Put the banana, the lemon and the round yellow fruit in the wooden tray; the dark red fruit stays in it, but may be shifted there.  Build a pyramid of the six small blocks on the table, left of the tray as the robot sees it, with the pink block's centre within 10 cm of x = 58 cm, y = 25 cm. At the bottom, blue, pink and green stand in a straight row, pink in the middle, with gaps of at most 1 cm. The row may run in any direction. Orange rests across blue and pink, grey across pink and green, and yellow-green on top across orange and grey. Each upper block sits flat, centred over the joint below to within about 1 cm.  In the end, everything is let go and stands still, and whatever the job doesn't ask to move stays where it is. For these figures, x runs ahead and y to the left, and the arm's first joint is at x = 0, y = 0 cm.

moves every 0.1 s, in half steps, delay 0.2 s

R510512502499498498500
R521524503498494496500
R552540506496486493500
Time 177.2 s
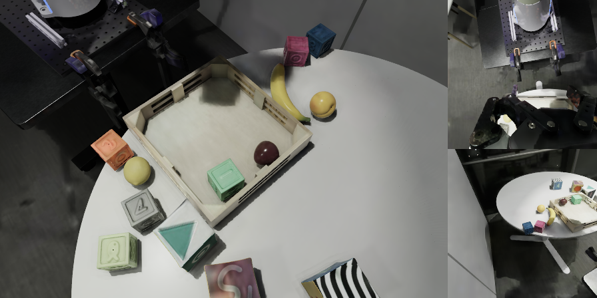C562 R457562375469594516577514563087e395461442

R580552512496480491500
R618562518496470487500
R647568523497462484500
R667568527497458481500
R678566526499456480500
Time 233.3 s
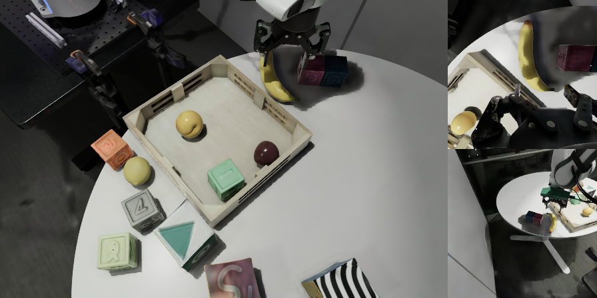C562 R536623367500600500600500494080e456483406

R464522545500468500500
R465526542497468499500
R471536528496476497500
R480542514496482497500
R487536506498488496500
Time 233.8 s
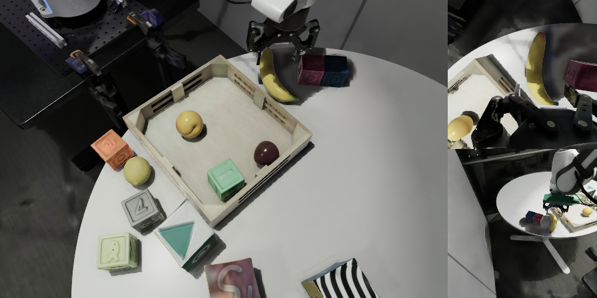C562 R532628374498600501600502507080e456483406

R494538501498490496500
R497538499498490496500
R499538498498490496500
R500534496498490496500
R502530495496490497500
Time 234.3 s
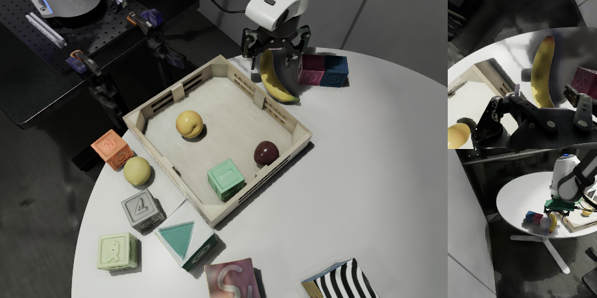C562 R530634376498600501600501509080e458485405

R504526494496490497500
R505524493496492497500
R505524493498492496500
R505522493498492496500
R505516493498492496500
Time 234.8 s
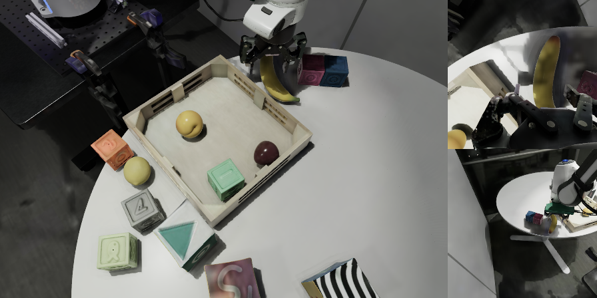C562 R530638376498600501600501509080e460487405

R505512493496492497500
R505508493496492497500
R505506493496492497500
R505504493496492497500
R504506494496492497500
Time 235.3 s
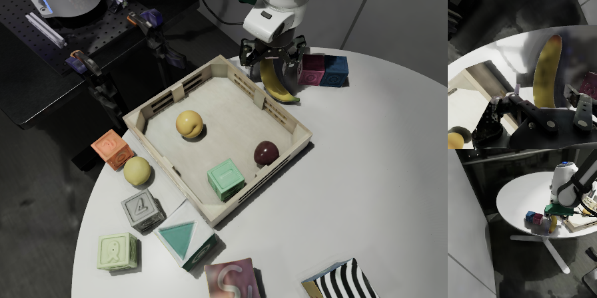C562 R530640376498600502600501509080e461488404

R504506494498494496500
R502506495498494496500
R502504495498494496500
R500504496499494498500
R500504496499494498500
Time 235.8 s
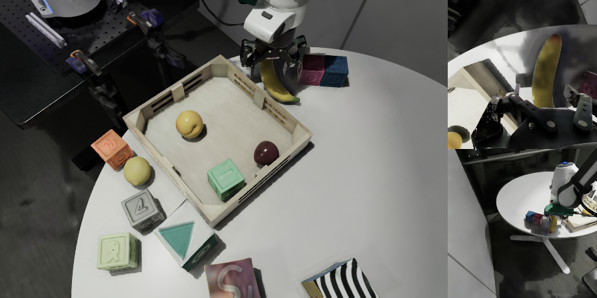C562 R530640376499600501599501510080e461489404

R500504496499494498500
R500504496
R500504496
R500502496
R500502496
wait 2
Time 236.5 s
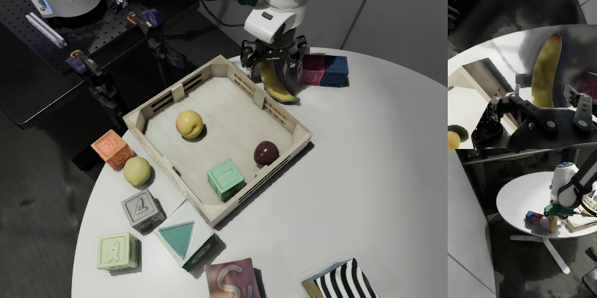C562 R531640375500600500599500512080e461489404

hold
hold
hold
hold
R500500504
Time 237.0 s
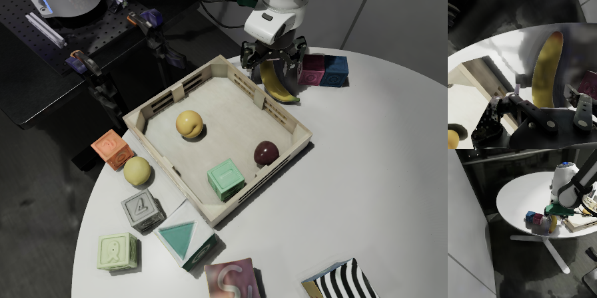C562 R530640374500600500599500513080e461489404

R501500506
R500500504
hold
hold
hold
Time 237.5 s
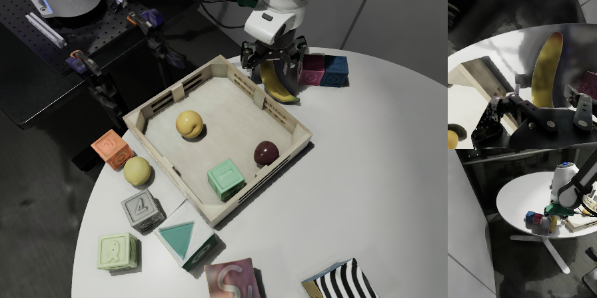C562 R531640375500600500599500513080e461489403

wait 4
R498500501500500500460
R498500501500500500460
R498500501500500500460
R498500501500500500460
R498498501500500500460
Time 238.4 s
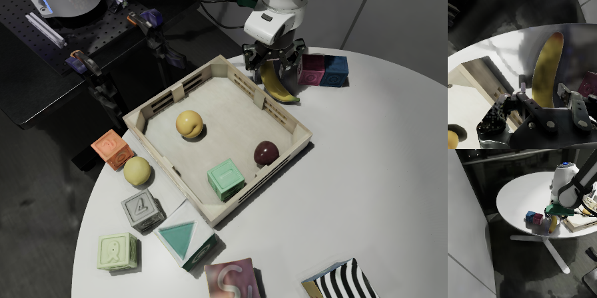C562 R530641375500600500599500513045e461489403

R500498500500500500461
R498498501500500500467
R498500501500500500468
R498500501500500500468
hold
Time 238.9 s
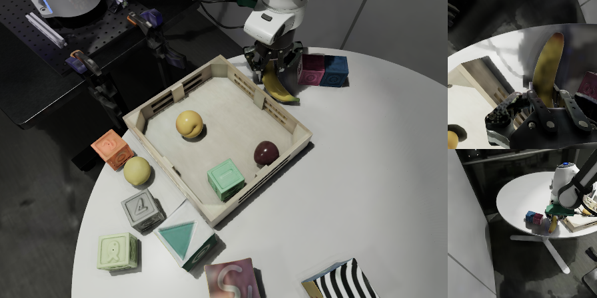C562 R531641375500600500599500513033e460488404

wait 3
R498486501
R498474501
R498446501
R498418501
R488382490501494502490
R474354479500486504490
R448360448500466504490
R424378422500448504490
R405420397502434504490
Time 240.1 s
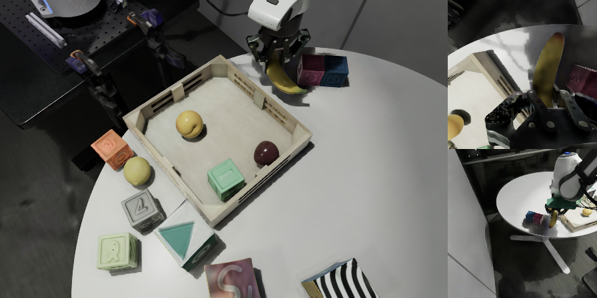C562 R532629372501600500598499518033e455483404

R395458387502428504490
R399490385502424504490
R405508389502422504490
R425526407501432502490
R443544421500442500490
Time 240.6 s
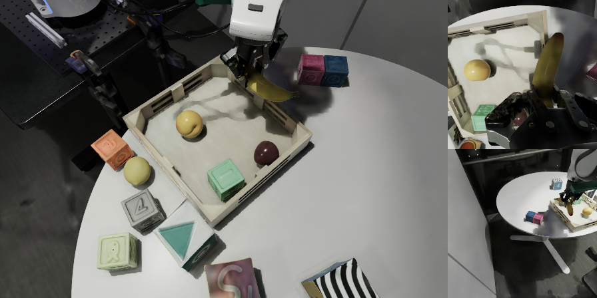C562 R513619349500600500579500561033e443476399

R474564452500462500490
R497580479500478500490
R512578496500490500490
R520570499
R519552493
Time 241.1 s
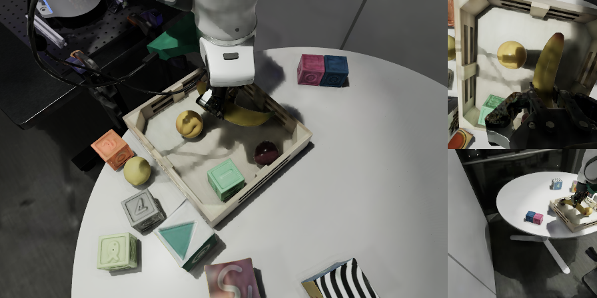C562 R504628340500600500562500578033e441480391

R519538488
R517526485
R514518484
R513514485
R511512486
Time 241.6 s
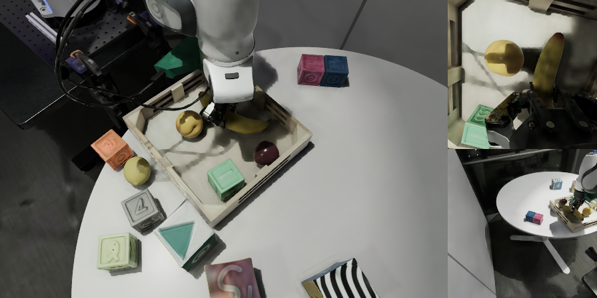C562 R505638341501600501561499579033e445485387

R511508486
R511504486
R511502486
R511500486
R511500486
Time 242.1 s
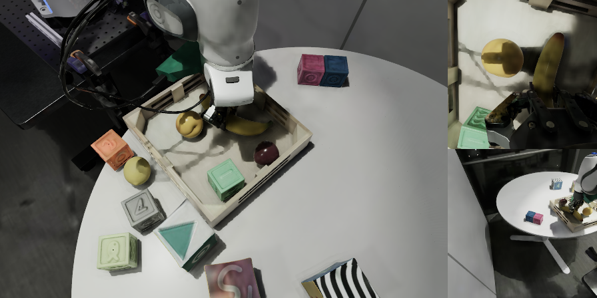C562 R505639341501600501561498580033e446487386

R509500487
R505502493
hold
hold
hold
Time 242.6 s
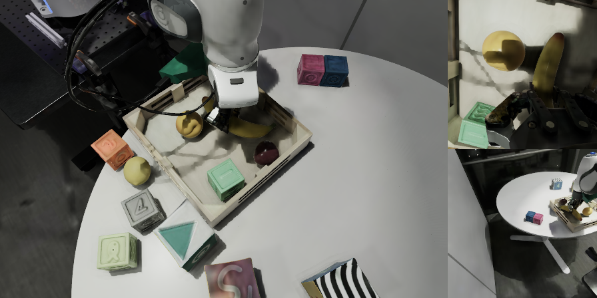C562 R506639339501600500560500580033e447487386

hold
R498500501501502502540
R498500501501502502540
R498500501501502502540
R498500501501502502536
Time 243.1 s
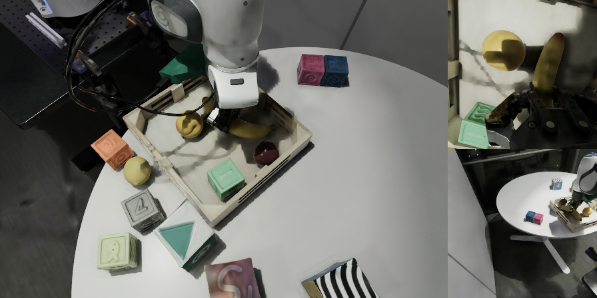C562 R506639339501600500560500580042e448487386

R496500502501502502523
R496500502501502502509
R497500504
R497500504
R497500504
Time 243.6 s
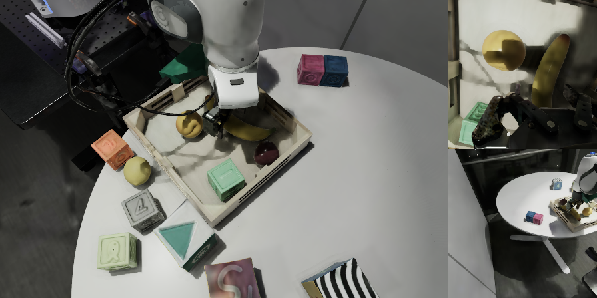C562 R506639339501600500561500579078e448487386

R497500504
R497500504
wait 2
R498484501
R499470498
R499442494
R497414490500502500500
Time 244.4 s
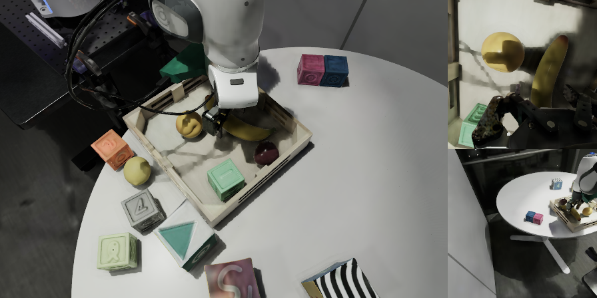C562 R506639339500600500561500579078e447486387

R494392456500514500500
R488382426502524499500
R485396392501534497500
R484420372503540496500
R488450376504540494500
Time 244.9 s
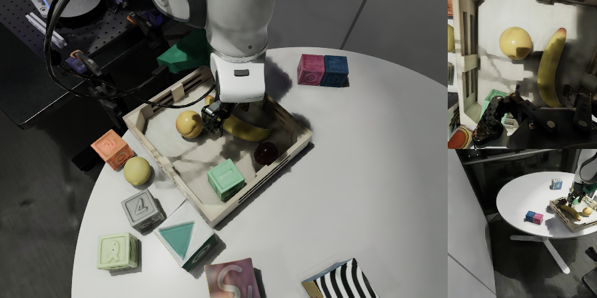C562 R506627331498600499566502575078e444483389

R496474388505538493500
R506502412505530493500
R512522429506524495500
R516532456506516495500
R517534476506512495500
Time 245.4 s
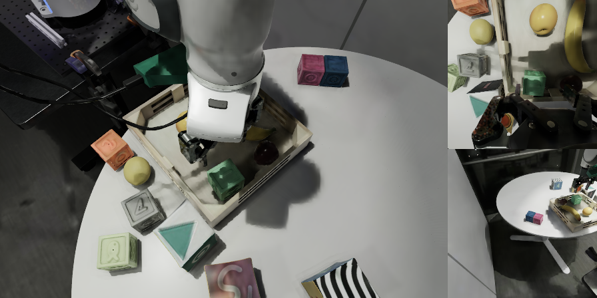C562 R502617308498600498581503558078e441484385

R515524490505508493500
R514512497505506493500
R512502501505504493500
R512498501504502494500
R510498502504502494500
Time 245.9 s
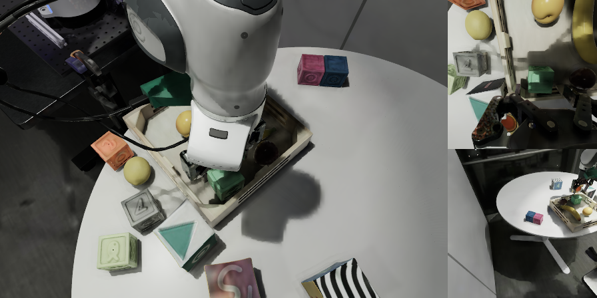C562 R503621305497600498584503555078e443489381

R510498502505502493500
R510500502505502493500
R511500504505502493500
R509500505505502493500
R509500505505502493500
R509500505505502493500
R509500505505502493500
R509500505505502493500
R508500503504500494500
R505500502
hold
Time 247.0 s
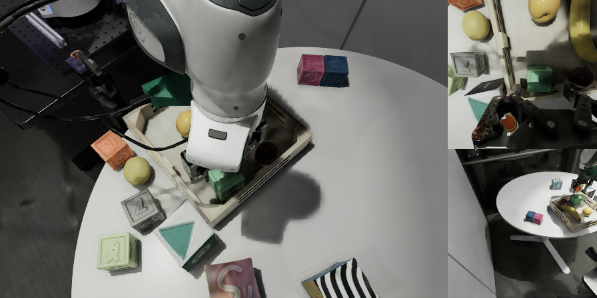C562 R503621305499600500585501553078e443489381

hold
R504500500
R504500500
hold
hold
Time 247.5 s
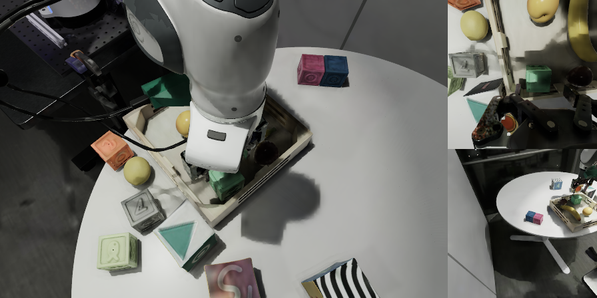C562 R504621305499600500585500553078e443489381

R504512498
R503526496
R503544496
R504556494
R505548493
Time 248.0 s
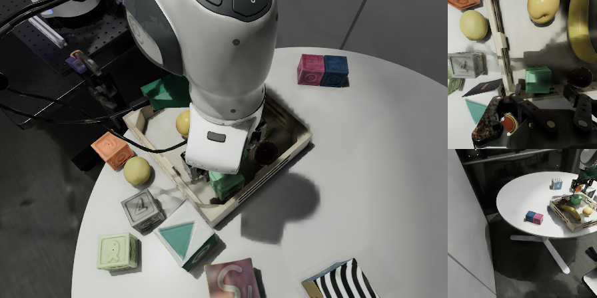C562 R503622305500600501584500554078e443489380

R505544493
R507538492
R505532493
R505528493
R505526493
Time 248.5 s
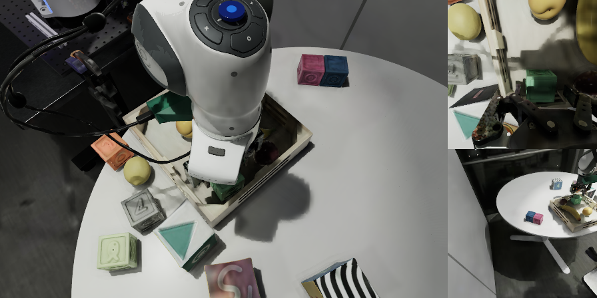C562 R503631305500600501584500554078e445494377

R505524493
R504522494
R504522494
R504518494
R504514494
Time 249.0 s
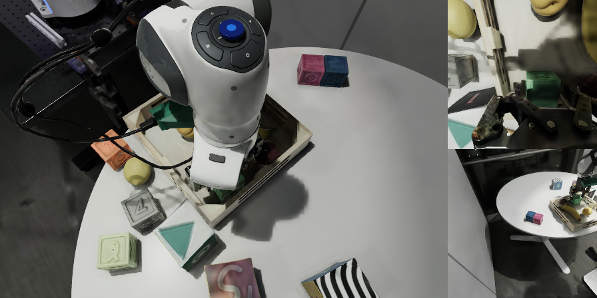C562 R504635305500600501584500554078e446496376

R504508494
R504504494
R504502494
R504502494
R503504496
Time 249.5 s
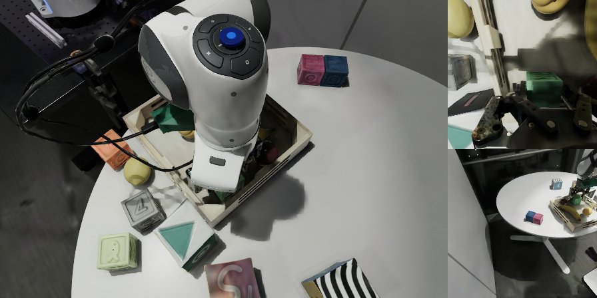C562 R504636305500600501584499554078e447497375

R501504497
R501504497
R501504497
R501502497
R501502497
hold
hold
R501502497
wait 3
